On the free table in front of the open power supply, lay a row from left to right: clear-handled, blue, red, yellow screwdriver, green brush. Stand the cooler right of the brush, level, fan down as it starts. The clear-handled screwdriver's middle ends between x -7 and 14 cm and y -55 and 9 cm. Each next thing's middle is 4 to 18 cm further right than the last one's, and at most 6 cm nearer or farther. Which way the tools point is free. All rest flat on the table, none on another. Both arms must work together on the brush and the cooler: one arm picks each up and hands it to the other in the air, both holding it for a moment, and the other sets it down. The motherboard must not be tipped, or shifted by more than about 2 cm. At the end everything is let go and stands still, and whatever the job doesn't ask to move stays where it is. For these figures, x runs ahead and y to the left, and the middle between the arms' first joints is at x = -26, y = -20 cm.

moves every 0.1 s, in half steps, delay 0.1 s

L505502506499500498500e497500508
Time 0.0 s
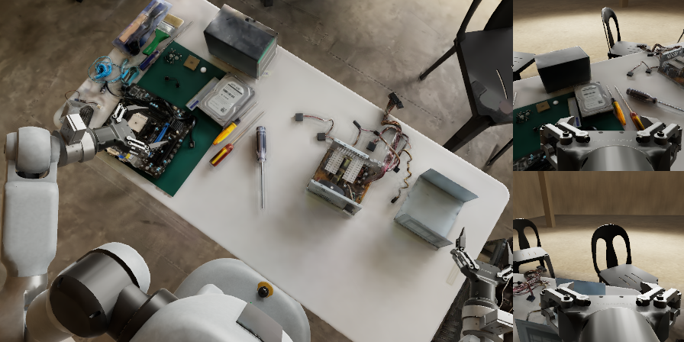C575 R638746281533529590594502465103e550732149 L442742348570556544552502415102e385715228

L524506526498502492500e492502529
L546514550495502487500e485502559
L562524572492502484500e480500587
L570538588486500485500e476494611
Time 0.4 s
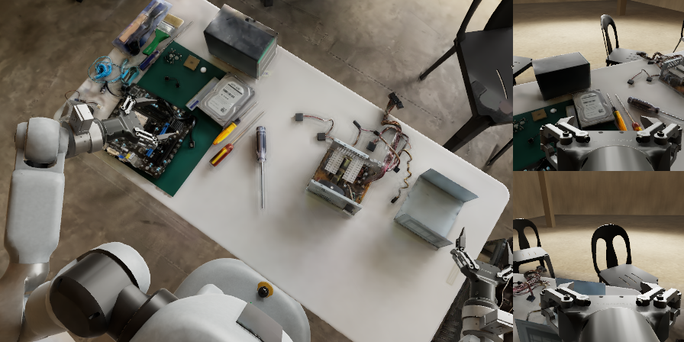C575 R638746281533529590594502465103e550732149 L449743356574552542551497414102e383714237

L565554599481498489500e476482627
L549568608479494498500e478468637
L521582615479488507500e481454638
L485590620479482515500e485438633
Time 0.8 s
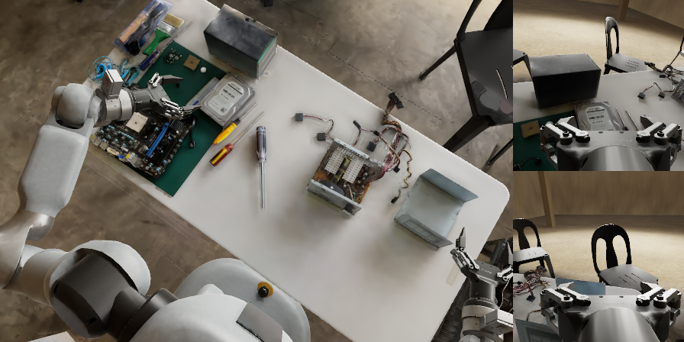C575 R638746281533529590594502465103e550732149 L461752377577552538553483417102e378709262

L441590625482476525500e490426624
L395578628485470532500e492416612
L361558623489466535500e497414594
L341532611493466535500e497418573
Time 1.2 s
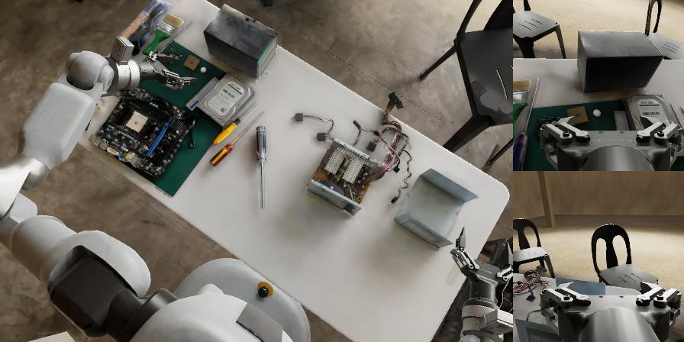C575 R638746281533529590594502465103e550732149 L449767403559568544569485430102e376694286

L344510594499470532500e499426555
L368498570501476524500e499444537
L415496539501484515500e499466521
L463500515499494507500e499488507
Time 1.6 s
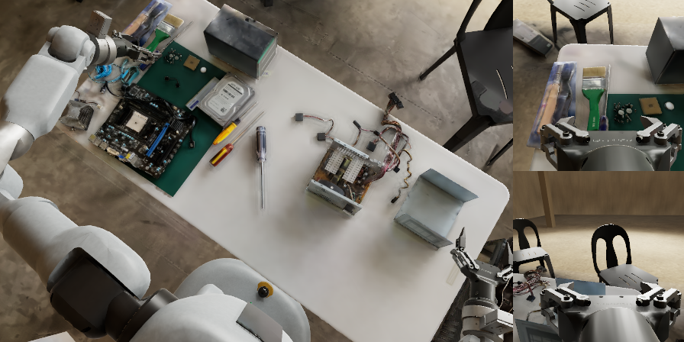C575 R638746281533529590594502465103e550732149 L421768420535578552583499445102e376681297

L492502502
hold
L497504499
L499502498
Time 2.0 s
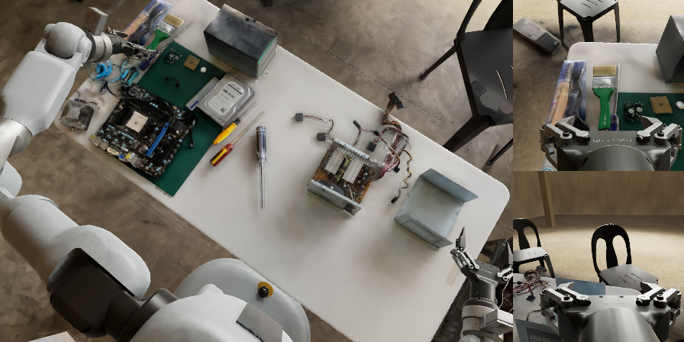C575 R638746281533529590594502465103e550732149 L419768422533578553584501446102e376680298

hold
hold
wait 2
L508522516500500500460
L516546530500500500460
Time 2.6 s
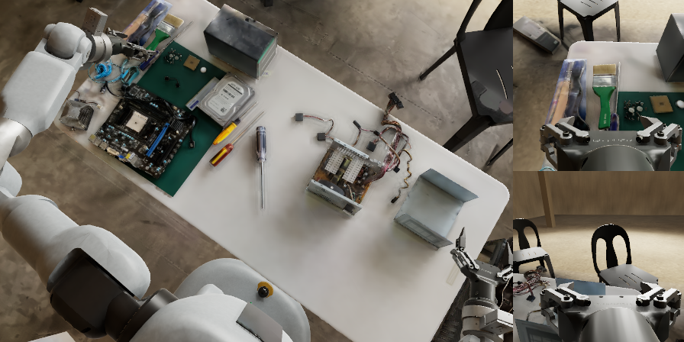C575 R638746281533529590594502465103e550732149 L419769422533579552584501446097e377681299

L517556534500498500460
L514550536500498500469
L511538530499498498481e541522531
L506532524500498500491e532512526
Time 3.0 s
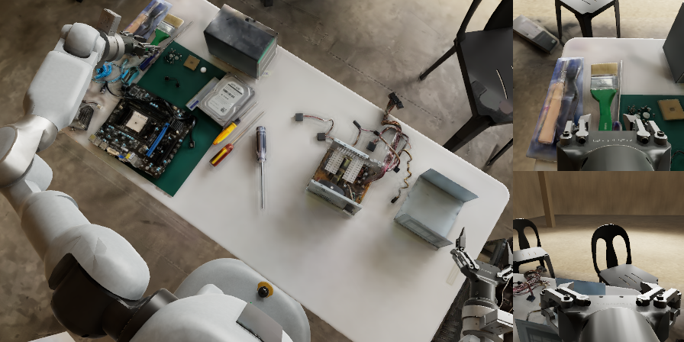C575 R638746281533529590594502465103e550732149 L423779428533579552584501445048e385690304

L497518513501500502460
L499506503500500500460
L496500502500500500469
L498500501500500500470
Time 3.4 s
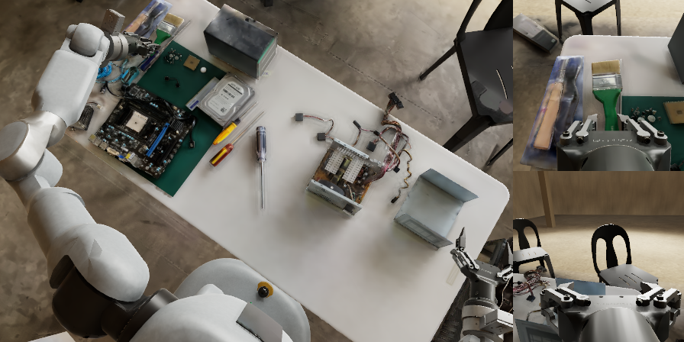C575 R638746281533529590594502465103e550732149 L424782430533579552584501446031e389691306

L498500501500500500470
hold
L496476497
L495454494
L495438494
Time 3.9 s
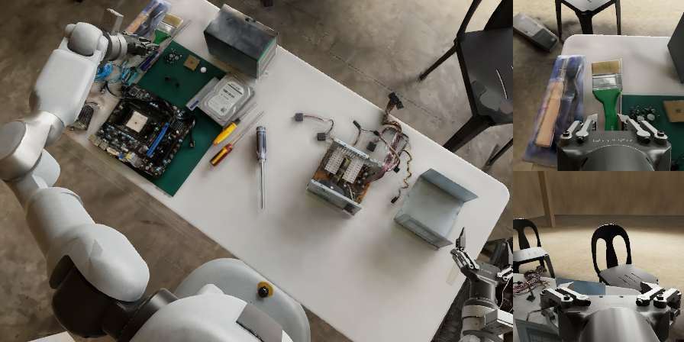C575 R638746281533529590594502465103e550732149 L423780430533579552584500446031e387689306

L500440491
L502468495
L504488500e494482501
L504500498e496490502
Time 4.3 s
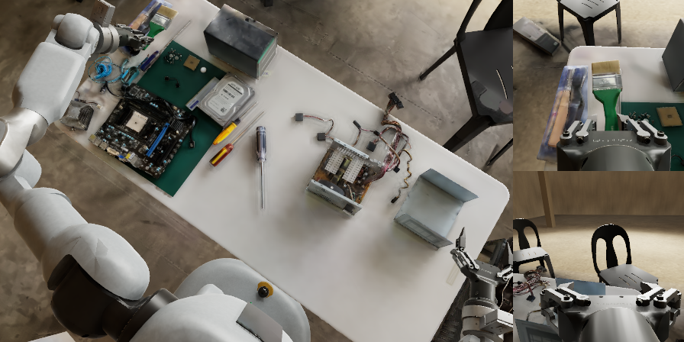C575 R638746281533529590594502465103e550732149 L422771429533579552584501446031e382683304

hold
hold
hold
hold
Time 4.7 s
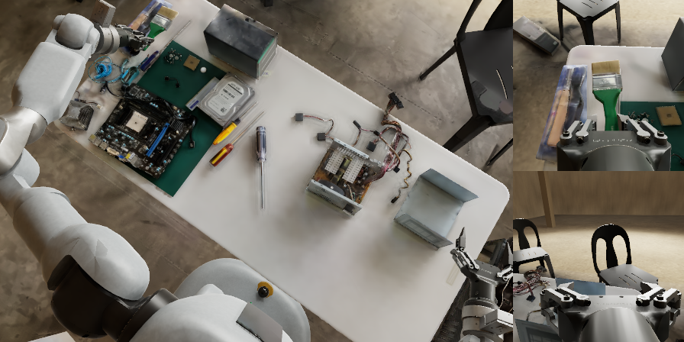C575 R638746281533529590594502465103e550732149 L422771428533579552584501446031e382682304

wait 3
L497484477500510500490
L495468451500522500490
L500466439501528502490
L512474435501528502490
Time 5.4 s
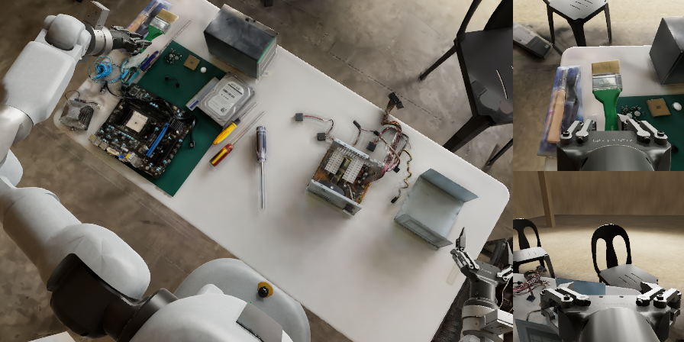C575 R638746281533529590594502465103e550732149 L421766423538578549578501438031e378672304

L522486428498522501490
L524492429498518501490
L530506426496518506490e544374538
L521516419495514507490
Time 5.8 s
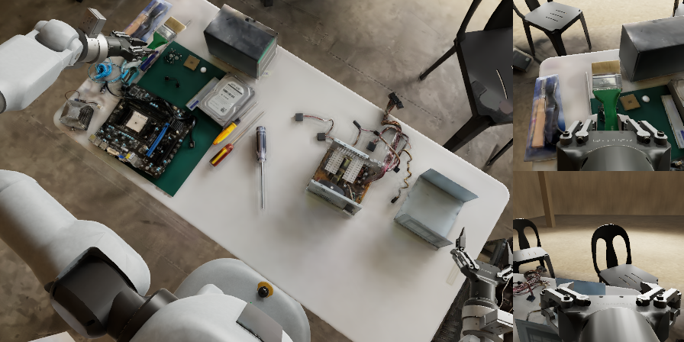C575 R638746281533529590594502465103e550732149 L426760411546577544568501427031e380645308

L537508427498512501490
L540502434498512501490
L541508432497510499490
L543506435497510499490
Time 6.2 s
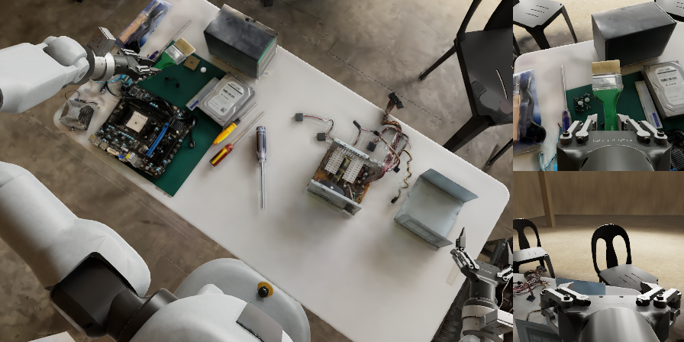C575 R638746281533529590594502465103e550732148 L433762398548578540562502422031e384633310

R471498504495486496473 L543506435497512499490
R442498510489472492473 L542502438500512500490
R429498512487466489480 L540504437500510500490
R429498512487466489494 L542504433497510499490
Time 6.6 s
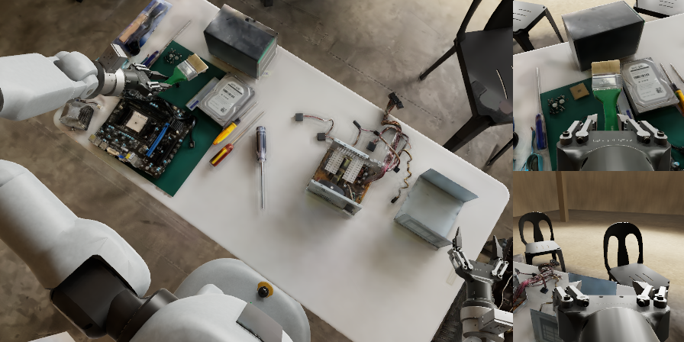C575 R631746282522532592597498477079e554729145 L441762386551578536556502417031e386627309

R427498511488466490500 L543504435497510499490
R427496511488466490500 L542504438500512500490
R429496512487468489500 L541504436500512500490
R429496512487466489500 L541504436498510501490
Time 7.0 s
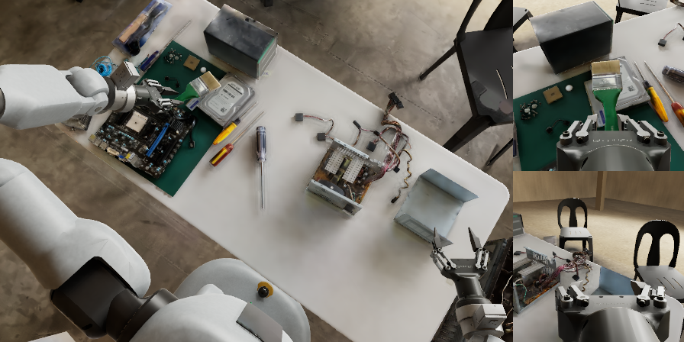C575 R616746284503539592599490501076e563723141 L450763374553578532550502413031e388624309

R428496512487466489500 L541502436497510499490
R429498512487466489500 L543502435497510499490e497496495
R428496512488466490500 L541504436500510500490
R429498512488466490500 L542502438500510500490
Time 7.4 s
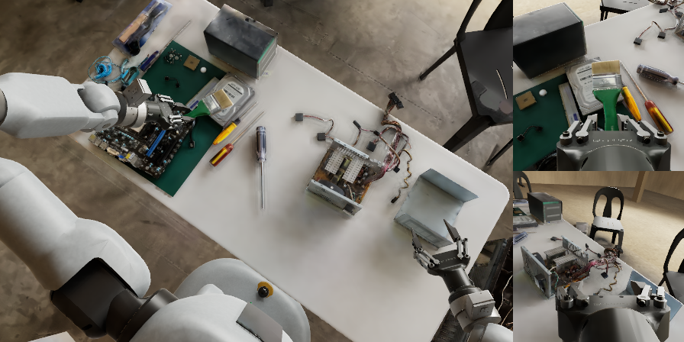C575 R601746287484548586595484526076e573718141 L458763362555578528543502410031e388622309

R429498512487466489500 L541502436497512499490
R429500512487466489500 L541502436497512499490
R429500512490466489500 L542504438500510500490
R429502512490466489500 L543502435500510500490
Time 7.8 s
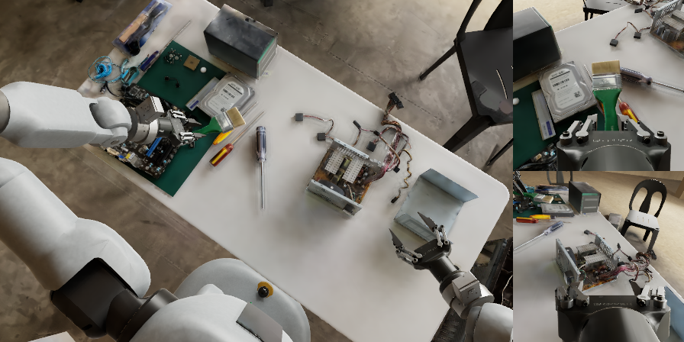C575 R587746289468557576585481550076e583714146 L466763350557578524537502407031e389621309

R431500511487466489500 L543502435497510499490
R431500511487466489500 L544502437497512499490
R432500512490466489500 L542502438500512500490
R429502514489466492500 L542502438500510500490
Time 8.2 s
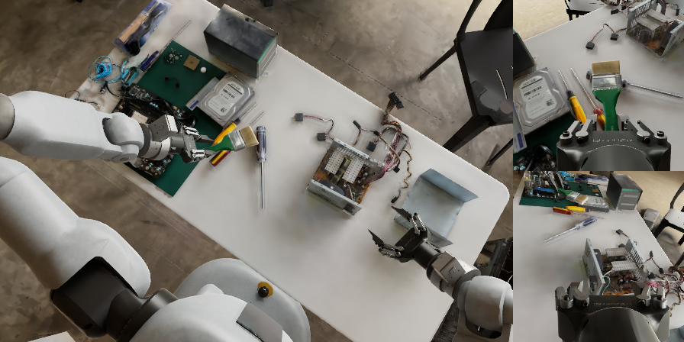C575 R572747290456566561568481570076e592713156 L474764338559578520529502404031e388623310

R430504513488468490500 L543502435497510499490
R431504515490468489500e537486576 L544502437497510499490
R430504513489466492500e538480579 L542500438500510500490
R433508510488466490500 L544500437499512498490
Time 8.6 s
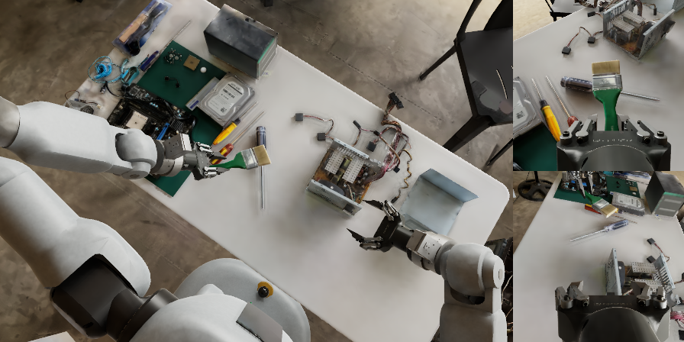C575 R557748292448573544548483586076e598712171 L483764326560579515523502403031e387628311

R432508512488466490500 L543500435499512498490
R429508512488466490500e524474595 L541502440500510500490
R433508514490468489500e525464597 L542500438497510499490e469566489
R437510512487468489500 L543498440499510498490
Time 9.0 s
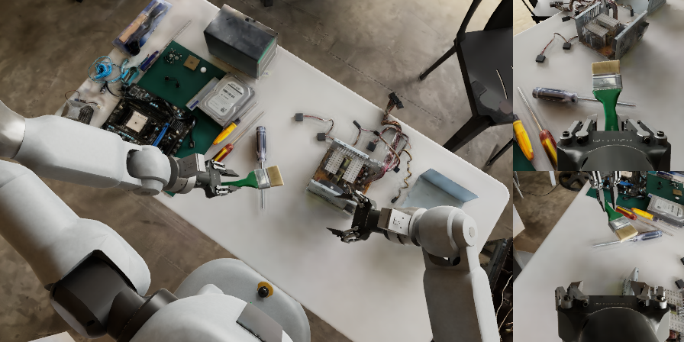C575 R543750294445580524525488596076e602708189 L491765314561579510515502401031e383637310

R437510510488470490500 L541498445499510498490
R447508511492474493500e505466583 L536498452499508498490
R459508508493480495500e511456569 L526498464
R483506506496488493500 L516498478499502498490
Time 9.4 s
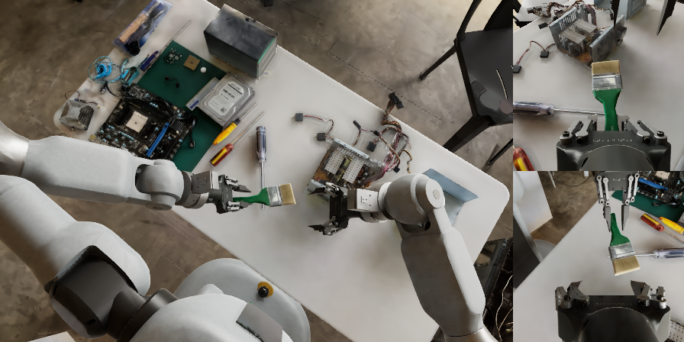C575 R531752295446584507505495600076e603703206 L498765304562579507509501400031e377653305

R484504504497490495500 L513498482500504500490
R481504503495490496500 L513500482
R478504505496490497500e509460540 L517496480499504498490
R484504504496492497500e516450535 L512498485
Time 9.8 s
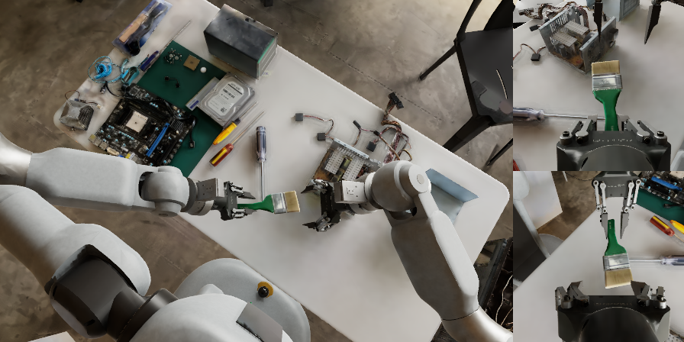C575 R526753296448586501497497600076e603699214 L501765300562579505507501400031e374662301

R497504504497494495500 L507502487
R491502505498494496500 L507502487
R487502502497494499500e506466524 L507500487500502500490
R489502501497494499500e509456527 L507500487e504508503
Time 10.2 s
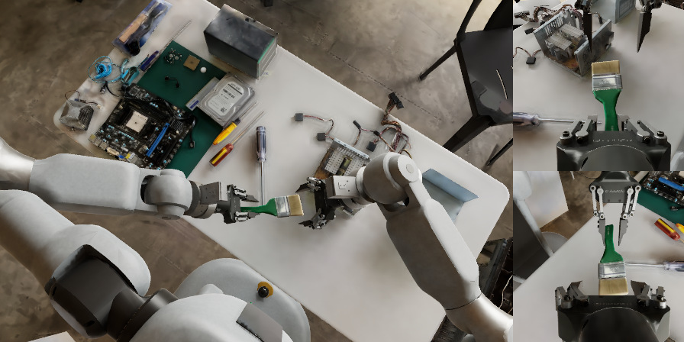C575 R524753296450586497493499600076e605693219 L503765298562578505506501400031e373667299

R497504504498494496500 L507500487498504501490e505506504
R495502503 L503500492
Re505478509
Re507478505 L499504498
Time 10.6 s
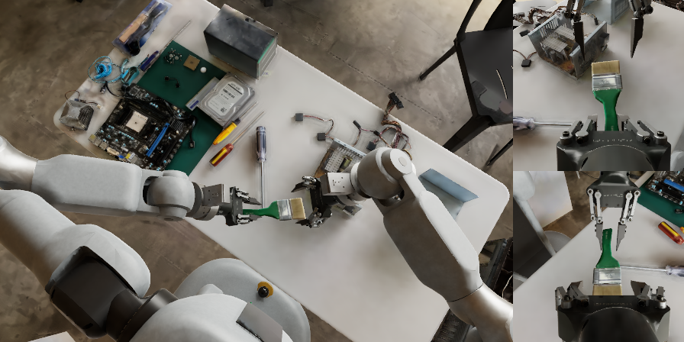C575 R522753297450587494489501599076e606688223 L504765296562578503504501400031e374669300

R505502502
R504502500
hold
hold
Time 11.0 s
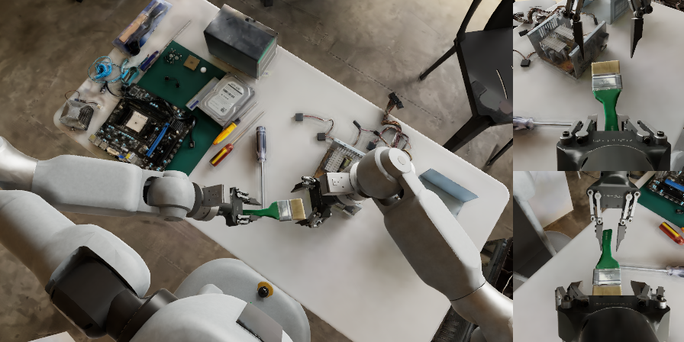C575 R522753297451587494489501599076e606685224 L504765296562578503504501400031e374669300

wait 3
R489522501
R481538503
R479538498
R481530498e497490513
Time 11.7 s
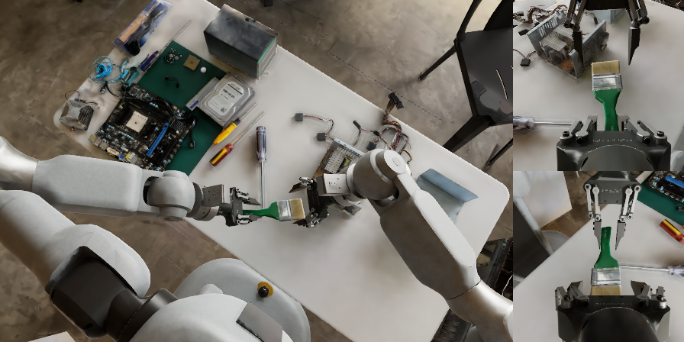C575 R521758297451587494490501599076e605687224 L504765296562579503504501400031e374669300

R485526501e500484513
R490522498
R488518499
R491512500
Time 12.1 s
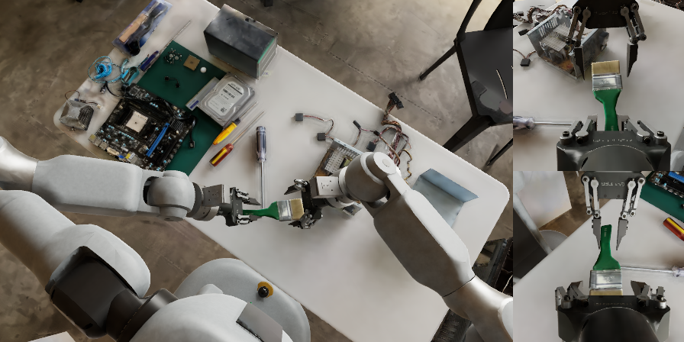C575 R518763297451587494490501599076e605686226 L504765296562579503504501400031e374669300

R493512499
R491512500e499492507
R487514497e500490509
R492512497
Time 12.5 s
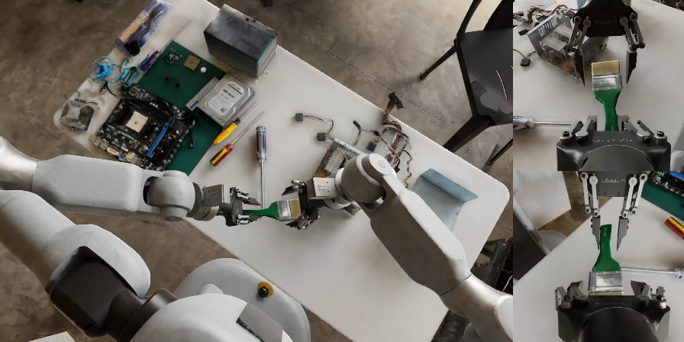C575 R517765297451587494490501599076e604686227 L504765296562579503504501400031e374669300

R493508499
R496504500502500499460
R495502498502500499460
R496500497500498500460
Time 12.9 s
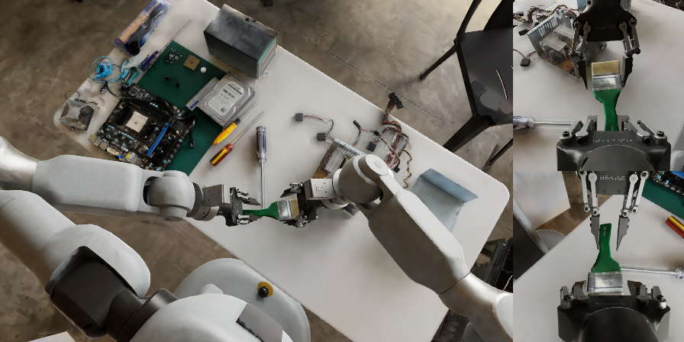C575 R516766297451587495490500599056e604686228 L504765296562579503504501400031e374669300

R498502496500498500460
R497500499500500500460
R497500499500500500460
R499500498500500500460
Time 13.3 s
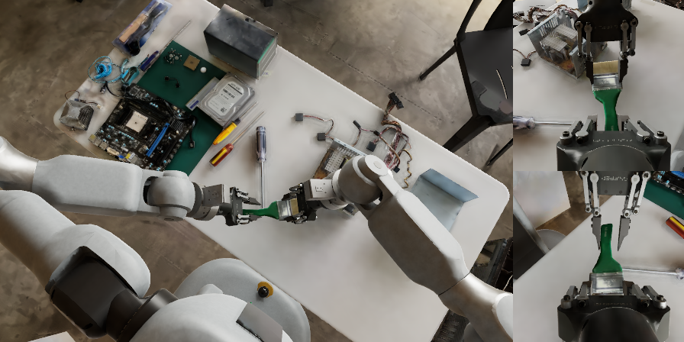C575 R516766297451587495490500599045e604686228 L504765296562579503504501400031e374669300

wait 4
L500498500502500499523
L500498500502500499523
L500498500500500500520
L498502501500500500507
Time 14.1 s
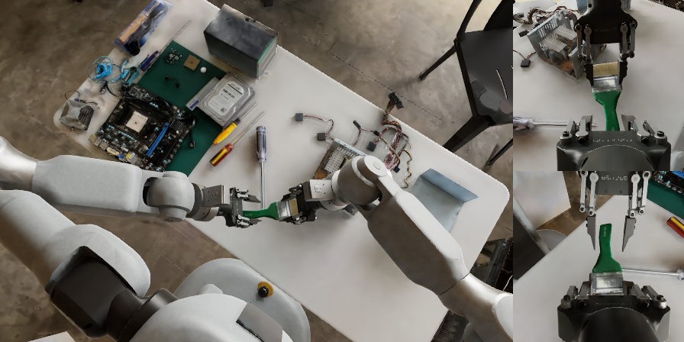C575 R516767297451587495490500599045e604686228 L504765295562578503504501400050e374669300

hold
hold
hold
hold
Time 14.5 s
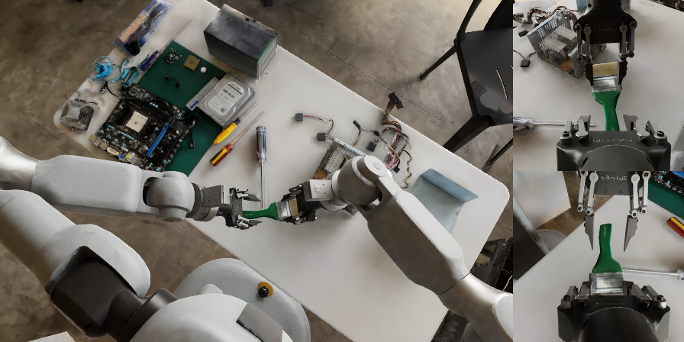C575 R516767297451587495490500599045e604686228 L504765295562578503504501400053e374665301

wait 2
L482478500
L464456500
R522502486500494500490 L468454508500494500489
R543504471500490500490 L473466514499488503489
R559510461499488498490 L484486517497478504492
